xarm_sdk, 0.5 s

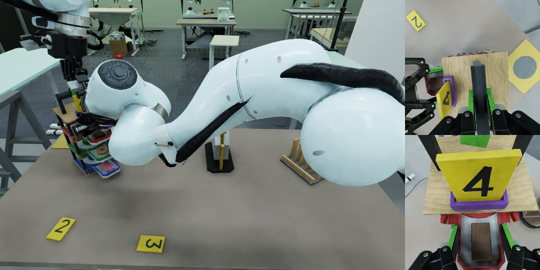R 496 337 167, 49 52 -70, 73 -68 1, 64. L 550 396 271, -17 18 -97, 69 73 1, 19. Camera -94 1 563, 83 1 -57, 1 -100 1
right.set_servo_cartesian([495.6, 337.2, 167.4, 179.5, -45.3, 47.3])
right.set_gripper_position(612)
left.set_servo_cartesian([550.5, 396.4, 270.9, 179.2, -14.5, 136.8])
left.set_gripper_position(184)

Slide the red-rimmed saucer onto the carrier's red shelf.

right.set_servo_cartesian([496.6, 338.4, 167.8, 179.4, -45.3, 47.3])
right.set_gripper_position(744)
left.set_servo_cartesian([546.7, 393.5, 263.9, 180.2, -14.9, 136.6])
left.set_gripper_position(2)
